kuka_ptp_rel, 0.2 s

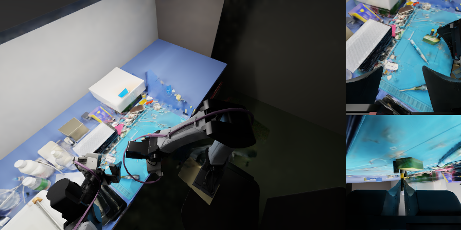R joints 31 91 43 -28 31 -106, 310 -188 47, 45 -33 -83, 70 71 10, 6. L joints -19 97 44 29 42 17, 366 5 101, 42 -85 -31, -90 -44 -1, 87. Camera 56 9 703, 30 -46 -83, -84 -54 0

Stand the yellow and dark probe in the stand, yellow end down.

R: PTP_REL {A1 0.08, A2 0.15, A3 -0.56, A4 -0.35, A5 0.33, A6 -0.14}
R: GRIP(0.0)
